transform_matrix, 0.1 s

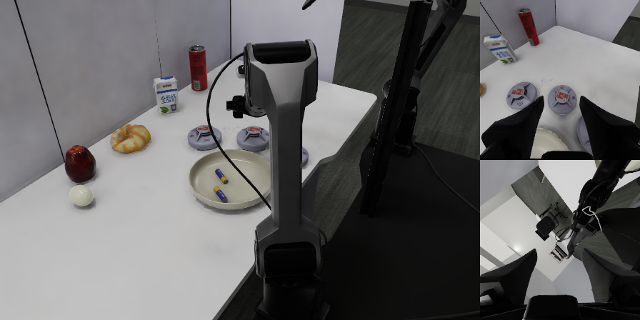R 179 -17 461, 4 90 -43, -65 -30 -70, 77. L 299 -92 128, 44 -61 -65, -81 -59 0, 61. Camera -159 683 651, 43 -67 -60, -84 -54 -1
right matrix: 0.761 -0.647 0.045 0.179 -0.309 -0.302 0.902 -0.017 -0.570 -0.700 -0.430 0.461; gripper: 0.077
left matrix: 0.381 -0.810 0.445 0.299 -0.530 -0.586 -0.613 -0.092 0.758 -0.002 -0.653 0.128; gripper: 0.061

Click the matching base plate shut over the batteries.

right matrix: 0.762 -0.646 0.045 0.179 -0.309 -0.301 0.902 -0.017 -0.569 -0.701 -0.429 0.461; gripper: 0.078
left matrix: 0.380 -0.810 0.447 0.297 -0.533 -0.586 -0.610 -0.092 0.756 -0.006 -0.654 0.132; gripper: 0.062
